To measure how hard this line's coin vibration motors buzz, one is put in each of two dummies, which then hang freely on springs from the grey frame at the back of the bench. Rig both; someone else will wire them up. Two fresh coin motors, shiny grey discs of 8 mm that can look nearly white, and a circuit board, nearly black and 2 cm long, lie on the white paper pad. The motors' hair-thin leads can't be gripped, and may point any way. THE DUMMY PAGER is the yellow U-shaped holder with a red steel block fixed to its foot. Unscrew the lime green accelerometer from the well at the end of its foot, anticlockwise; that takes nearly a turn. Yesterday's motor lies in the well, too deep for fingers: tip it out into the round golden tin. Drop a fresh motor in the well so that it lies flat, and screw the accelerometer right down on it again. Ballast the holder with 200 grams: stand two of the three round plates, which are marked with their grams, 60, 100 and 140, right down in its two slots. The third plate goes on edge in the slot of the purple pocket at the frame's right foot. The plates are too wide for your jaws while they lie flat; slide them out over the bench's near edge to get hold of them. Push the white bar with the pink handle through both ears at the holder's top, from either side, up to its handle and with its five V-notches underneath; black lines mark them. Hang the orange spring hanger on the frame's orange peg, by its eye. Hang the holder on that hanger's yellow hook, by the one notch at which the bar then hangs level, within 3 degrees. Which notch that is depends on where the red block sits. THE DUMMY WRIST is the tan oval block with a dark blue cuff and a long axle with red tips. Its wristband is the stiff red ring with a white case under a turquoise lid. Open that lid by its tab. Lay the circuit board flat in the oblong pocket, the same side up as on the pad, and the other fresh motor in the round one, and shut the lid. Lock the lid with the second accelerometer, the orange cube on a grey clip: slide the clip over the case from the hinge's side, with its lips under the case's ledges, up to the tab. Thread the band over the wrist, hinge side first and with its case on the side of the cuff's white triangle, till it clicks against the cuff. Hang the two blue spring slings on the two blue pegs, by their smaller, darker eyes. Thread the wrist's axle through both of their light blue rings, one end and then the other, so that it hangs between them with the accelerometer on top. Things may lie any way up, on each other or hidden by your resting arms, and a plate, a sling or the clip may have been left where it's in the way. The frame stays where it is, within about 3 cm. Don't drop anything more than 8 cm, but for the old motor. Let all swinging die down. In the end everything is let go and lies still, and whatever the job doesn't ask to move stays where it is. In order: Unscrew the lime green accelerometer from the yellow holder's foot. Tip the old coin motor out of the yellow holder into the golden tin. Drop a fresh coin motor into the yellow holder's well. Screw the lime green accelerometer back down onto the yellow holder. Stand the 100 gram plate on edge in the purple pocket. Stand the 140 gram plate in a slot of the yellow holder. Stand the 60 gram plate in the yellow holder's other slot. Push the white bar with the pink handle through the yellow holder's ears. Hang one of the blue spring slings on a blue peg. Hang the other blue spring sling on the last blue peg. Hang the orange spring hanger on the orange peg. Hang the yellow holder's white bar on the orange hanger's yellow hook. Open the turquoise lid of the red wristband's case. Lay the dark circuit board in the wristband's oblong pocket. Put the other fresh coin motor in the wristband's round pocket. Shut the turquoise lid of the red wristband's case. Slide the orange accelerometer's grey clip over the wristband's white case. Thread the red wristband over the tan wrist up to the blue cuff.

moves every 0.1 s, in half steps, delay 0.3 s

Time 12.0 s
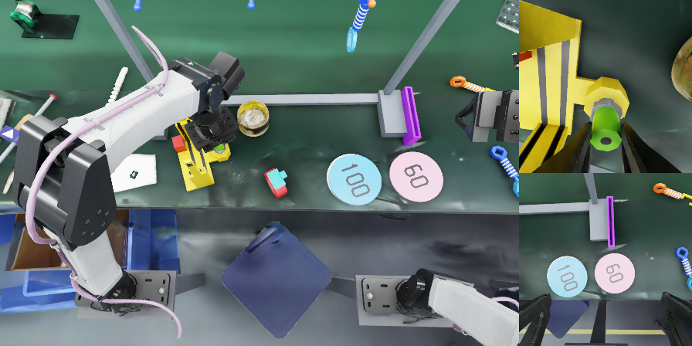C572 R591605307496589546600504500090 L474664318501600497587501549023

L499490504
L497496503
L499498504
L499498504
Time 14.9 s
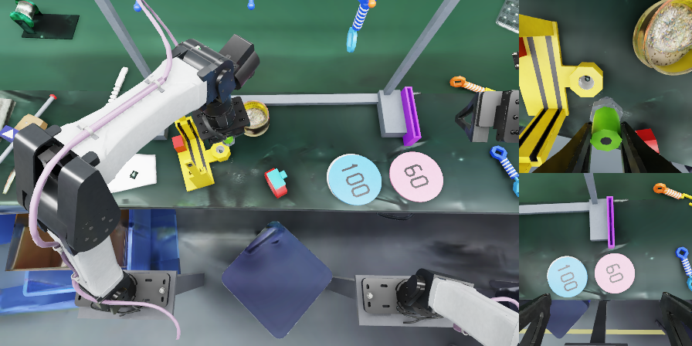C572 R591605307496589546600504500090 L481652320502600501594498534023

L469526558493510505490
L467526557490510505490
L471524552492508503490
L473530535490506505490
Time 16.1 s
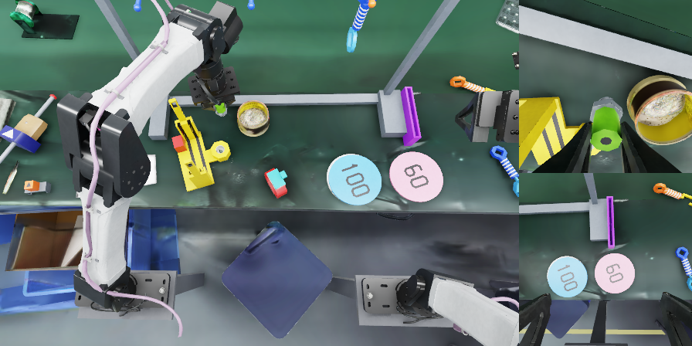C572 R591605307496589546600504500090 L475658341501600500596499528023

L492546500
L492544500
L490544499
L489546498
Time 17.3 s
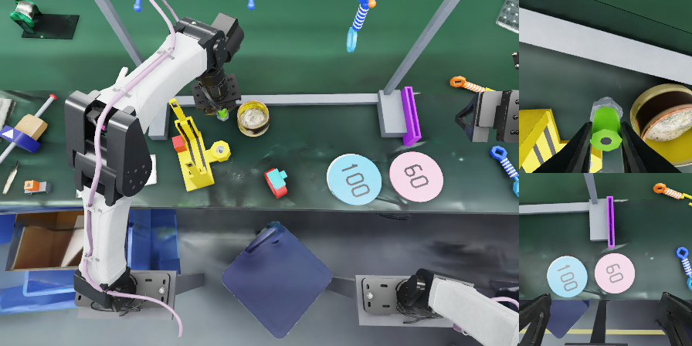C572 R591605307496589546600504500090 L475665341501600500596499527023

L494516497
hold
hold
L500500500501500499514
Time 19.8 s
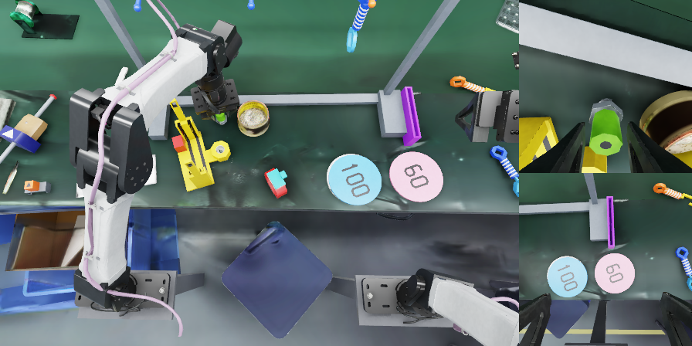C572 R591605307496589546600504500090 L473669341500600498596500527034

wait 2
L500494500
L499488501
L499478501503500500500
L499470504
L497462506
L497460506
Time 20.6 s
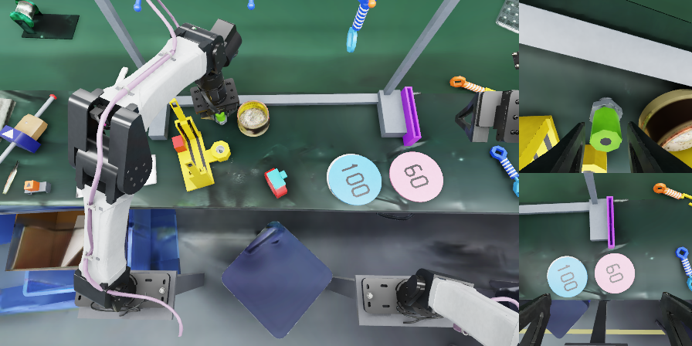C572 R591605307496589546600504500090 L473668341500600498596500527034

L497458503
L494458500
L496454499501500501500
L496452499503502500500
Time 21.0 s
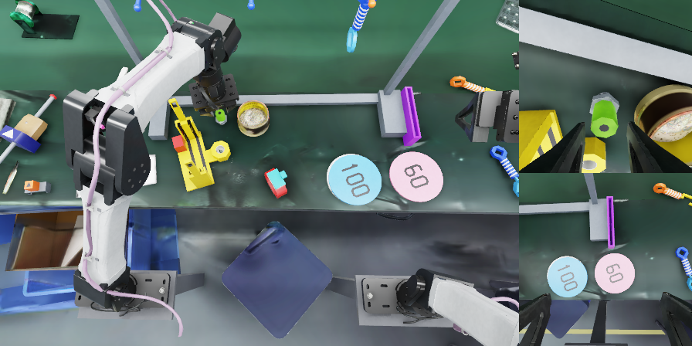C572 R591605307496589546600504500090 L474664341501600499596499527034

L500442497505508494509
L503432497505514488509
L508416497510524480505
L511404497514534472500
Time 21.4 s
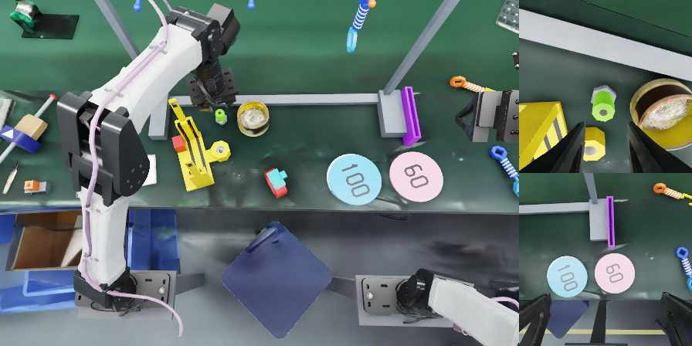C572 R591605307496589546600504500090 L474659341501600500596498527036

L509396490518544468500
L508396483518550465500
L503410479520554467500
L502420480523556466500
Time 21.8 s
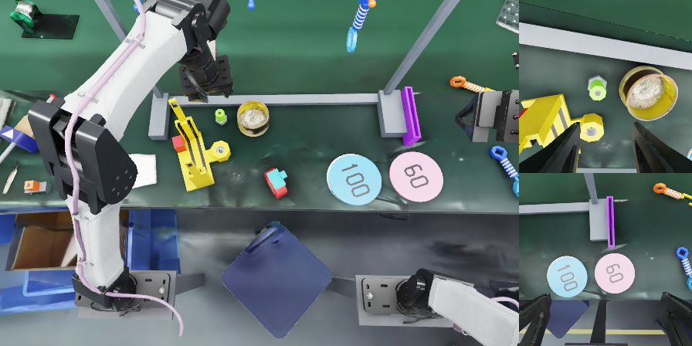C572 R591605307496589546600504500090 L474646341511599506598488516043

L499432477524558468500
L498434482528558469500
L498436487534558469500
L497440492535556470500
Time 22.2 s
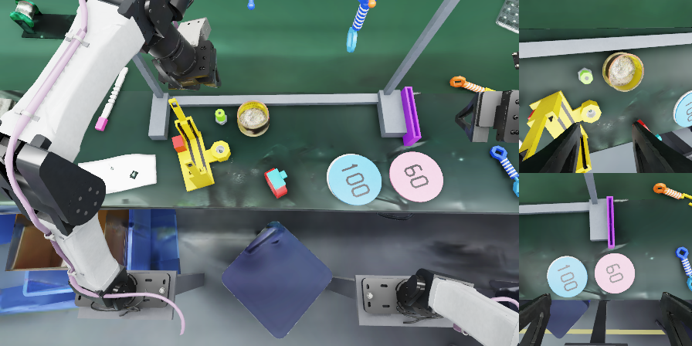C572 R591605307496589546600504500090 L473630338529595512595471492043

L494448495538554470500
L491454498538554470500
L490464499541552470500
L489466503545550471500
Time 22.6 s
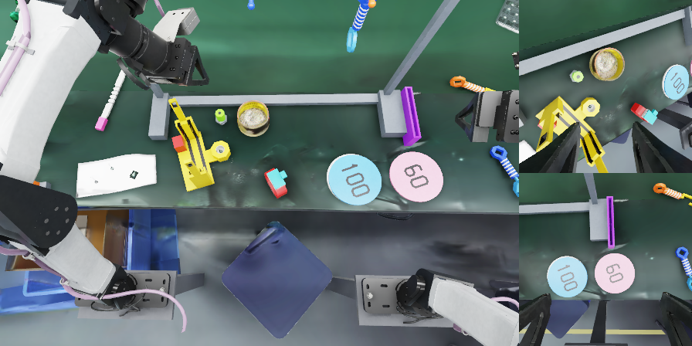C572 R591605307496589546600504500090 L469620334545588515586462465043

L486474506547548472500
L485476511550546472500
L481484518553544472500
L477492519554542471500
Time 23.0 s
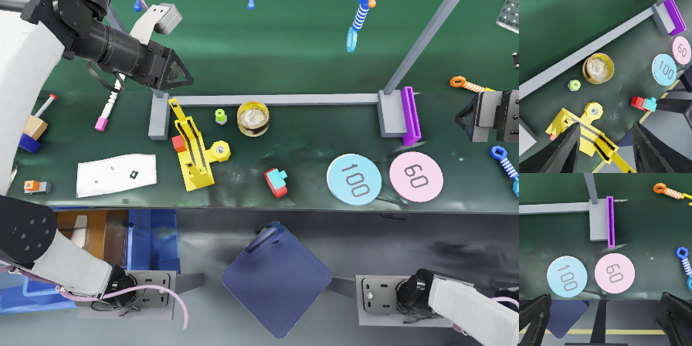C572 R591605307496589546600504500090 L464616332559579517571459443043

L474502522555540472500
L471508523558538472500
L467520521560534473500
L465532520561532472500
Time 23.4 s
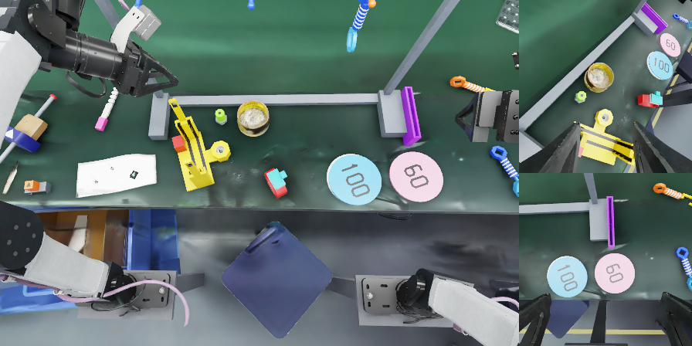C572 R591605307496589546600504500090 L458616333570568520556465425043

L464548516558528472500
L464558513555526472500
L468572509548522474500
L472584504543518477500
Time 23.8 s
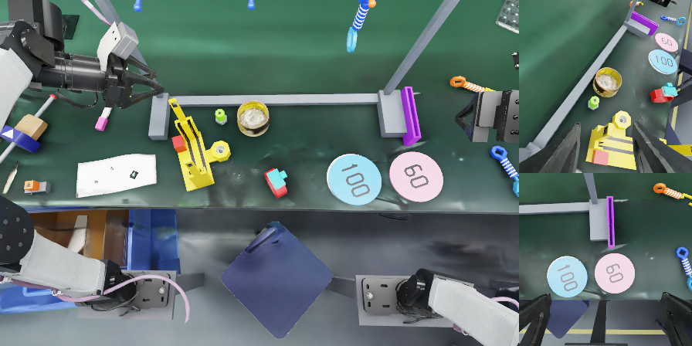C572 R591605307496589546600504500090 L450622334579556525543477413043

L477592493536514479500
L479592484533512479500
L483598477527510479500
L486602468523506481500
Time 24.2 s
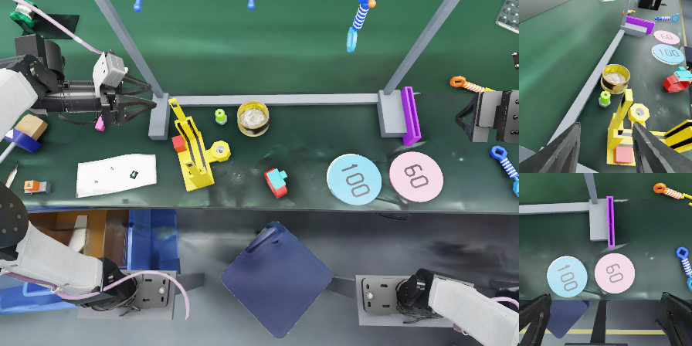C572 R591605307496589546600504500090 L444634333586543528535491407043

L506584476518504484500
L523564486516502485500
L531534507516502488500
L533518517512502490500
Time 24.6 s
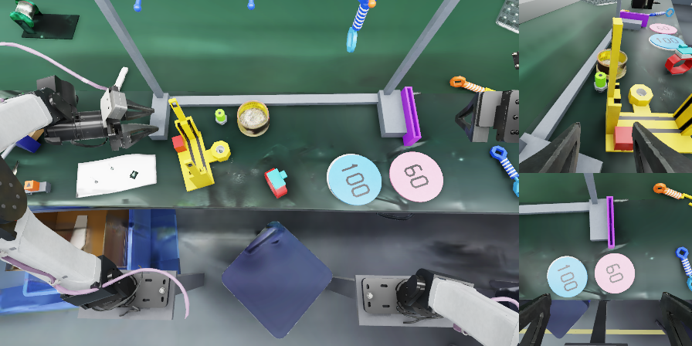C572 R591605307496589546600504500090 L440650327589536528531496405043

L525504520508502491500
L515498516504500490500
L508498510502500489500
L507498504499500489500
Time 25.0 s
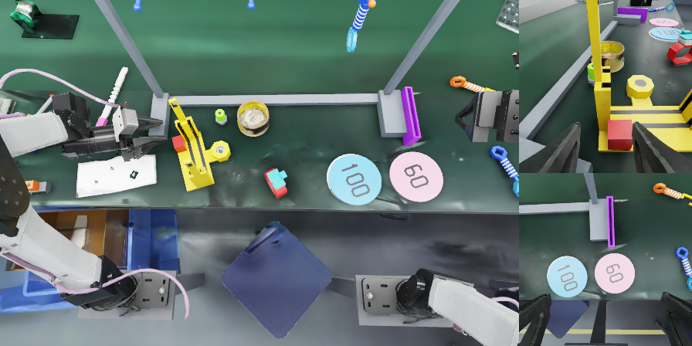C572 R591605307496589546600504500090 L443657325590533530531501405043

L508498500499502489500
L508498500498502490500
L507500498498502490500
L507502498498502493500
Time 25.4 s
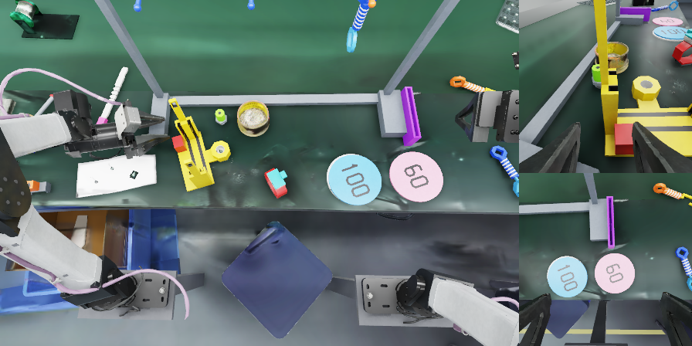C572 R591605307496589546600504500090 L444657327589532531532503405043

L504506498
L503506497
L501504499
hold
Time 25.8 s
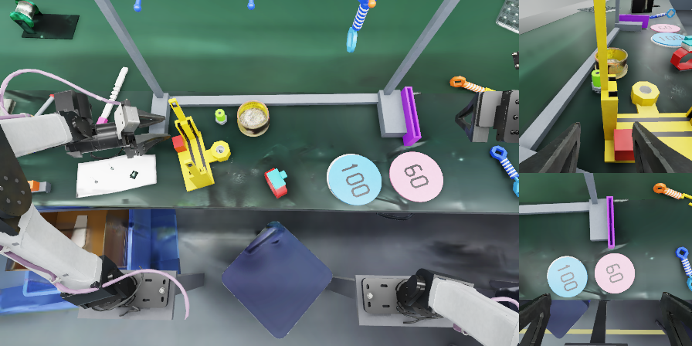C572 R591605307496589546600504500090 L445656327591529531531503405043

hold
L504504501
L510508501497500500500
L514510502
L517510502
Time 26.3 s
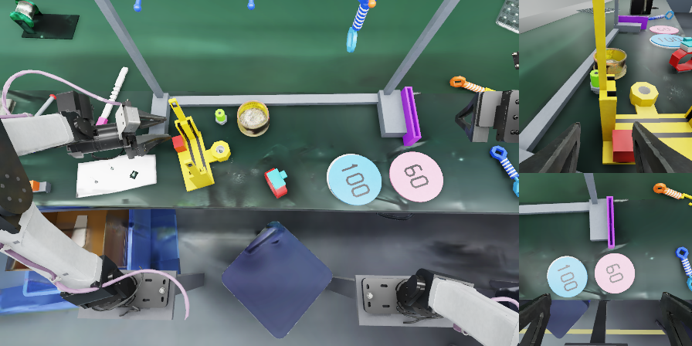C572 R591605307496589546600504500090 L445656327591528530531502405043

L517510508
L517508511
L515504514
L513504515
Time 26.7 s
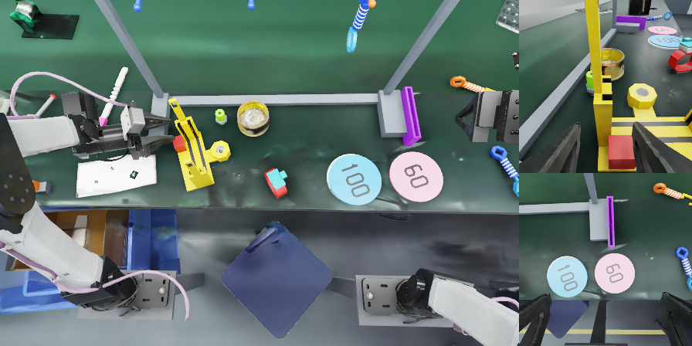C572 R591605307496589546600504500090 L448658326592528529530500405043

L511504515
L509504517
L509504517
L511506515
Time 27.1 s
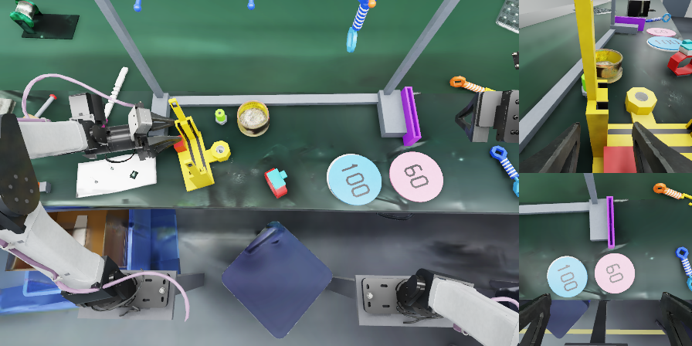C572 R591605307496589546600504500090 L451659326592527528530498405043

L511508515503496506500
L512510516503496506500
L508510518503496506500
L506512517502496507500
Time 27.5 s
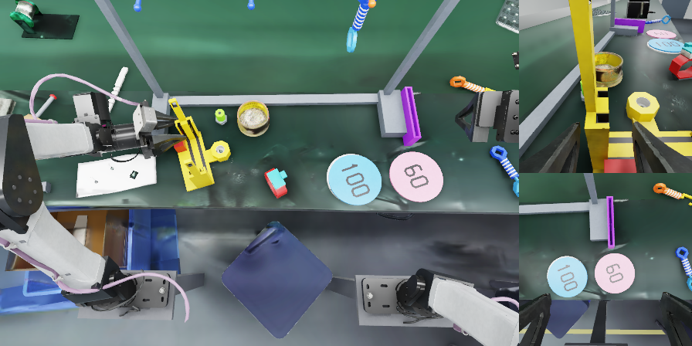C572 R591605307496589546600504500090 L454659327593526528529498404043

L499510516502494507500
L496508513502494507500
L493508510502494507500
L493510510502494507500
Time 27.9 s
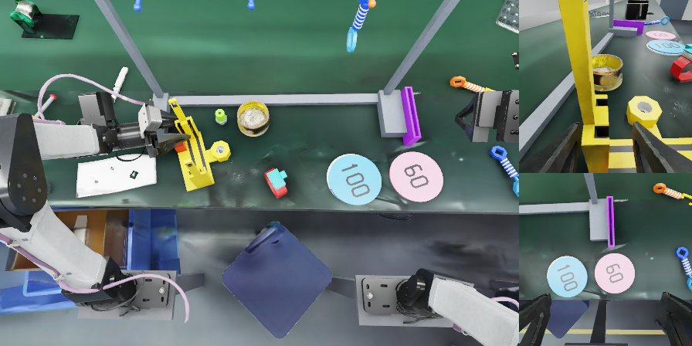C572 R591605307496589546600504500090 L456659328593525527528498404043

L493510510502494507500
L495510509502494507500
L495508509502496507500
L496504504
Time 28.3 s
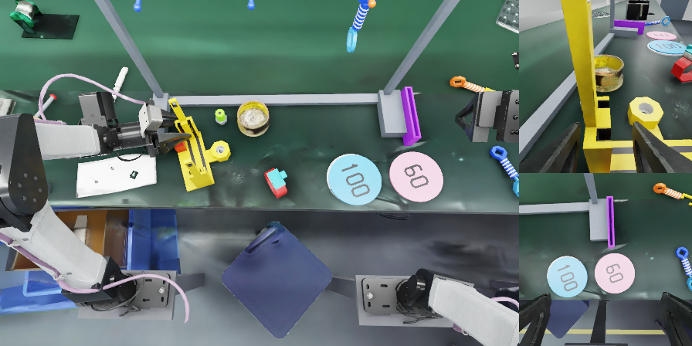C572 R591605307496589546600504500090 L456659329593525528529499404043

L497502503
hold
hold
hold
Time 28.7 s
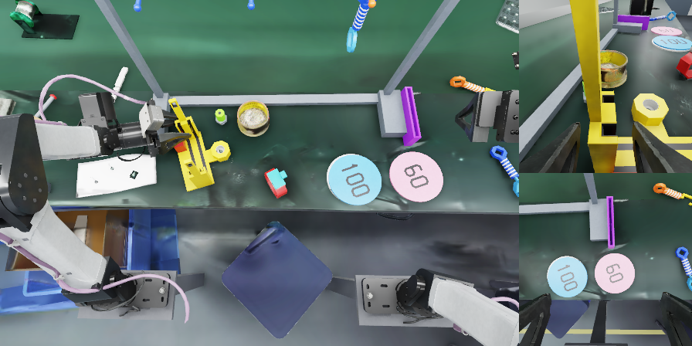C572 R591605307496589546600504500090 L456660329591528529531499405043

hold
hold
hold
L500496503
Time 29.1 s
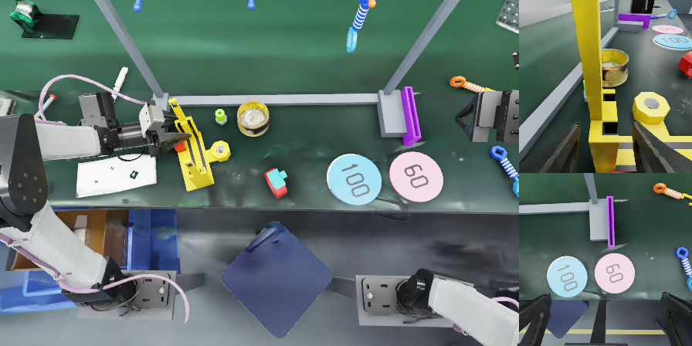C572 R591605307496589546600504500090 L456661329591528530531500405043

L500496503
L500496503
L499496501
L500498500500500500460
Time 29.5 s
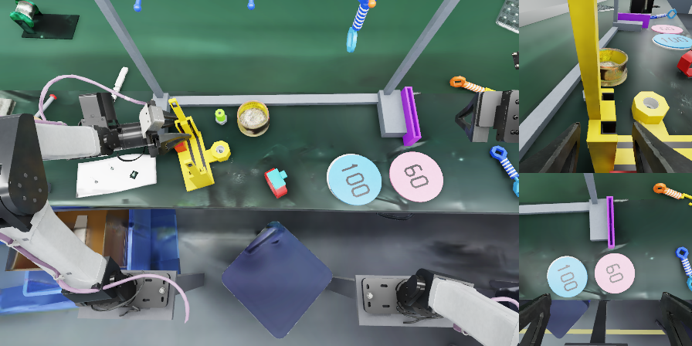C572 R591605307496589546600504500090 L456661329591528529531500405043

L499498501500500500460
L500498500500500500478
L500498500500500497484
L500498500500500497484
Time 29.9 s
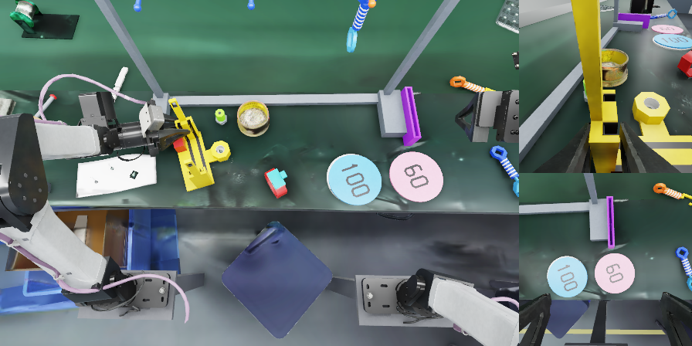C572 R591605307496589546600504500090 L456661329591528529531500405019

L500498500501500499484
hold
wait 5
L501486499
L501474501
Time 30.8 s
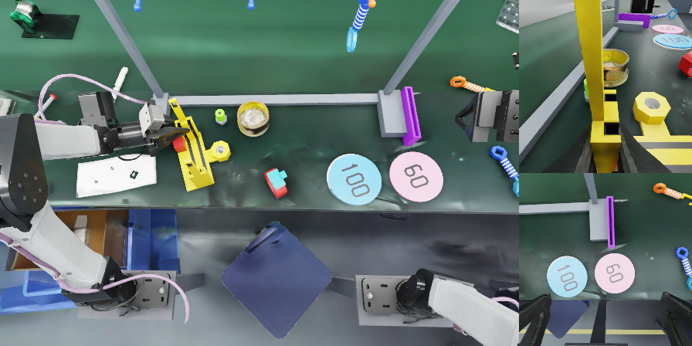C572 R591605307496589546600504500090 L456661330591528530531500405016

L500450500503500500490
L500428500506500500490
L506412500500498500490
L510408498494496500490
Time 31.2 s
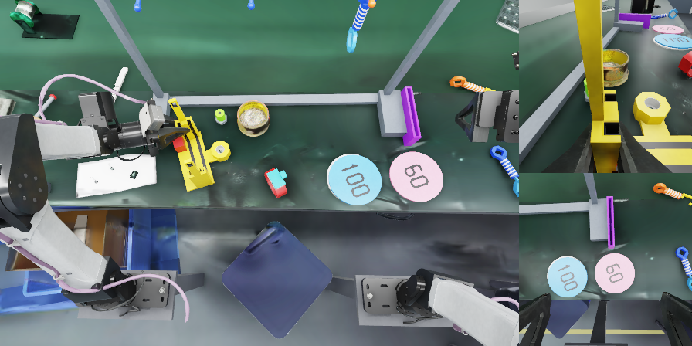C572 R591605307496589546600504500090 L456661330591529530531500405016

L520430496477488498490
L528448496463480499490
L532464494453472495490
L532472494447466492490
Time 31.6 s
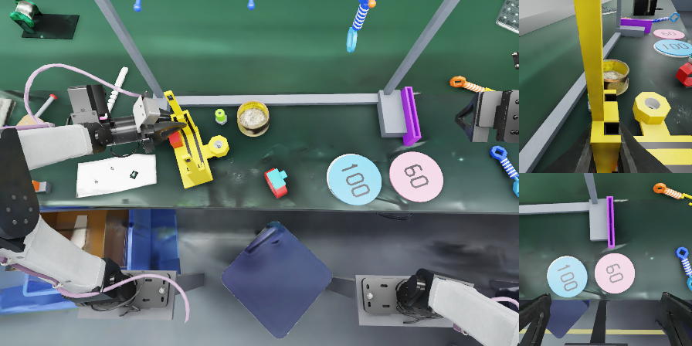C572 R591605307496589546600504500090 L456652330590530532533501406016

L527472500444460490490
L524466509446458488490
L522462512448456485490
L522462512450454484490
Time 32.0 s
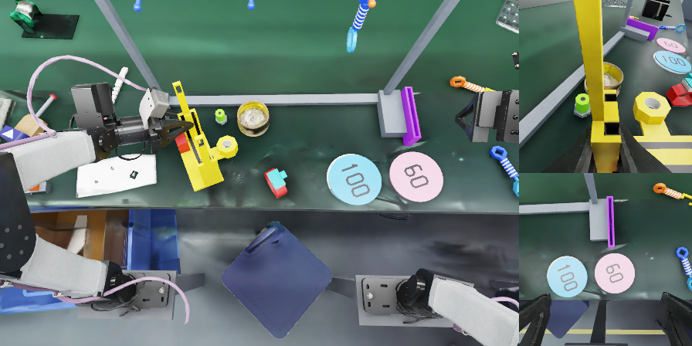C572 R591605307496589546600504500090 L461650327586537534543479412016

L522464509448454482490
L522464509448452482490
L519462512445452483490
L519464509444450481490
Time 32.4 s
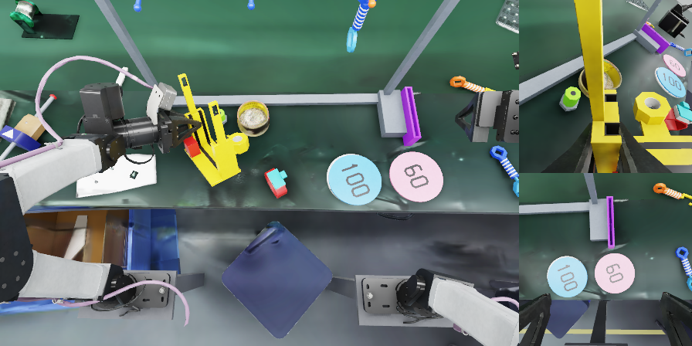C572 R591605307496589546600504500090 L465649326581544538557454432016

L517466508443450483490
L517460511444448484490
L518452516446446485490
L518446519447446487490
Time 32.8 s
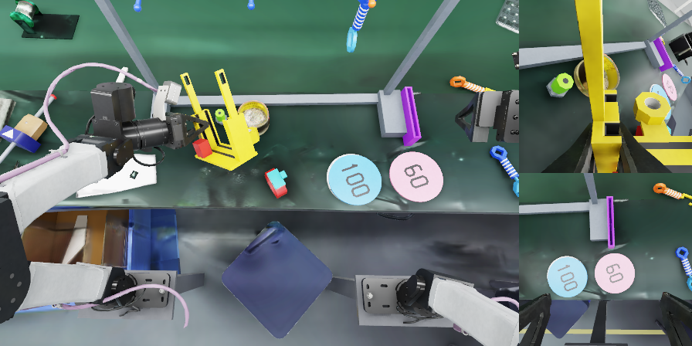C572 R591605307496589546600504500090 L469649325576552540565434463016

L518446519449444488490
L515450516450444489490
L513452512450444492490
L513454512450444495490
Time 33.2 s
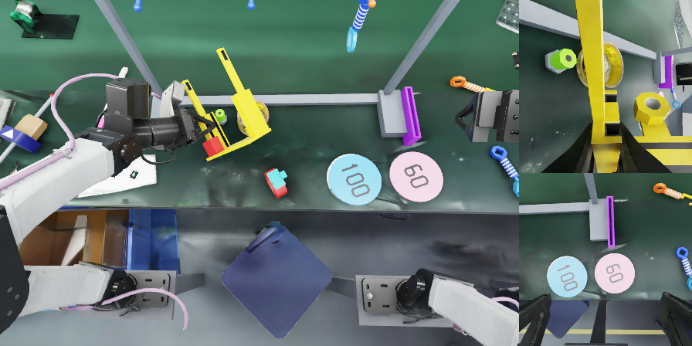C572 R591605307496589546600504500090 L473649324569562538566425501016

L513456512453444498490
L513462512455446502490
L510474507455448505490
L507478507457450509490
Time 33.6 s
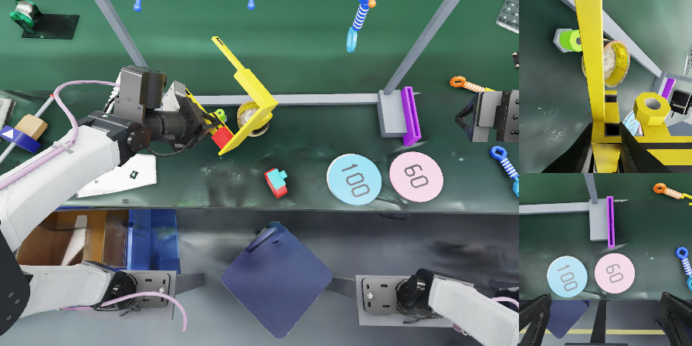C572 R591605307496589546600504500090 L476647324561571535561430538016

L504478504461452510490
L505474507466454510490
L503474506471458511490
L503474506475462512490
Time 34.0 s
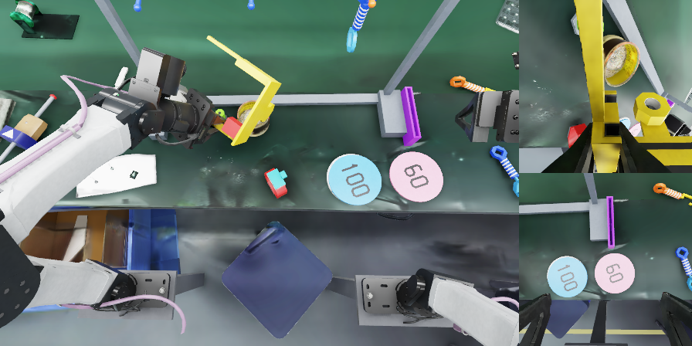C572 R591605307496589546600504500090 L479645324551581528551445566016

L503474506477464514490
L502474504481466515490
L500474503484470515490
L497476503486474515490
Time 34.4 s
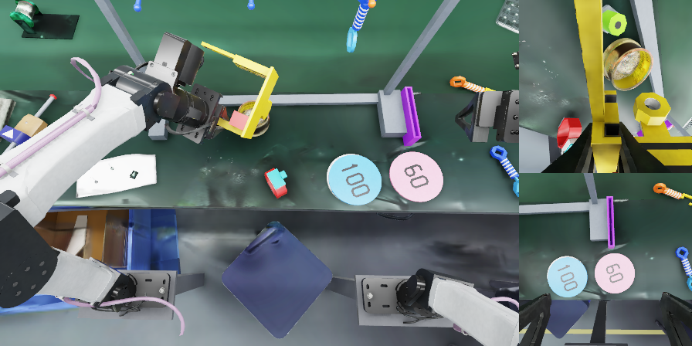C572 R591605307496589546600504500090 L480645323541589521540462583016

L494476503492480512490
L493476505496484510490
L493476505502490507490
L496474507506494505490
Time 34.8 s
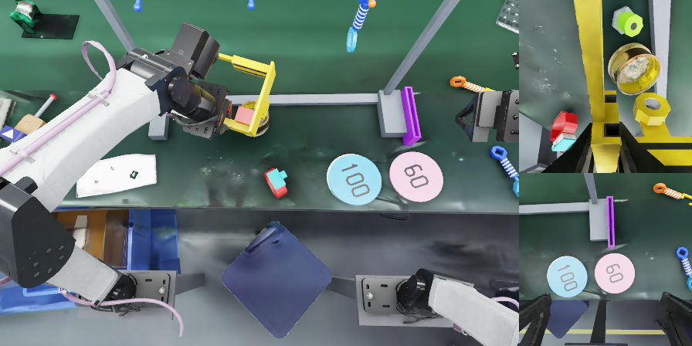C572 R591605307496589546600504500090 L482645323534593515530474592016

L498474511507498504490
L499474513509498502490
L499476513509498502490
L499486507506500503490
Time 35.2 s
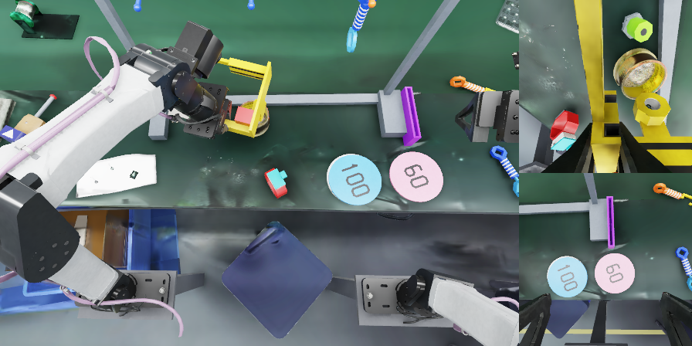C572 R591605307496589546600504500090 L481645322530594513527479594016

L499492501
L500494500
L500494500
L501494501
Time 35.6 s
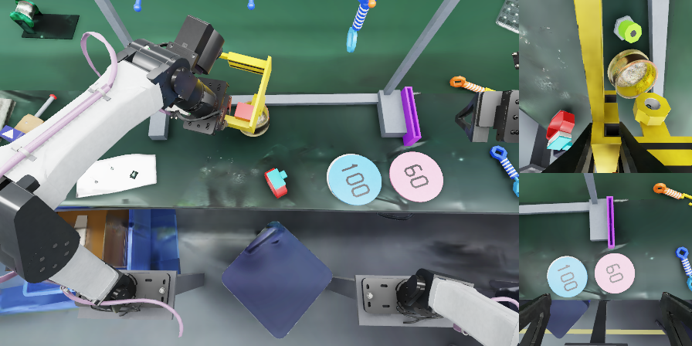C572 R591605307496589546600504500090 L481642323529594516526476594016

L501494501
L501494501
hold
hold
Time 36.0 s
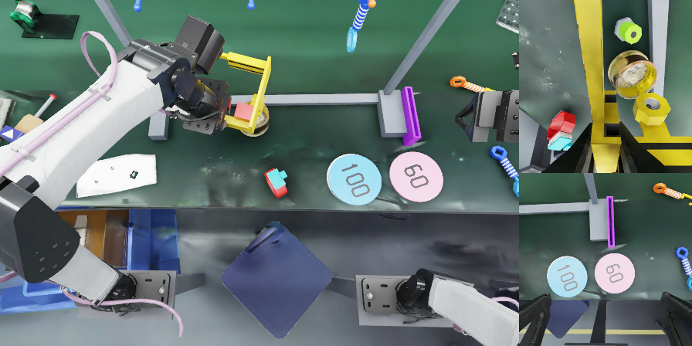C572 R591605307496589546600504500090 L481642323528595516526476594016

hold
L497500500500500492490
L497502500497500486490
L494506500495500476490
L493510499493502469490
L490512499493502464490
L497506500493504461490
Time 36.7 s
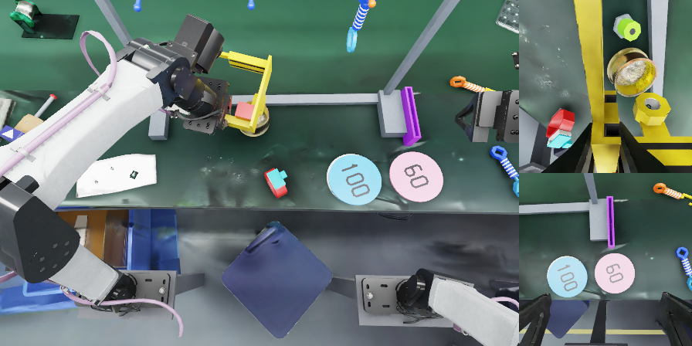C572 R591605307496589546600504500090 L481642323531594515526476594016

L506502500494504456490
L510500498495506455490
L511500497494506454490
L510500495494506454490
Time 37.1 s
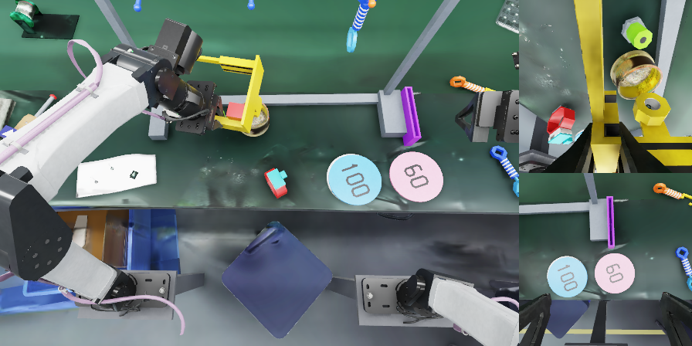C572 R591605307496589546600504500090 L478645324542590511521479596016

L513498495495506452490
L514502494494508451490
L515504492494508451490
L515506492492508449490
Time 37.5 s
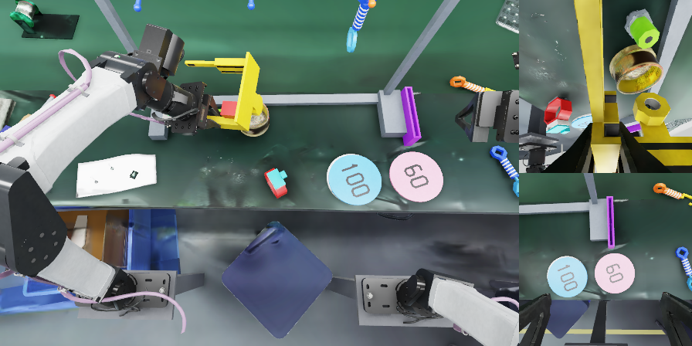C572 R591605307496589546600504500090 L477647325556582508516479597016

L515512492491508451490
L514516491488508451490
L515518489487508452490
L515516487488508454490
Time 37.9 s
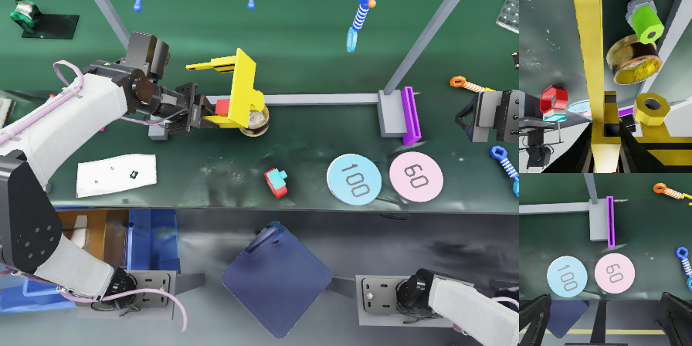C572 R591605307496589546600504500090 L477648325570571507512479597016

L514510485490508461490
L514506485491508465490
L514502485493508472490
L511502483492506476490
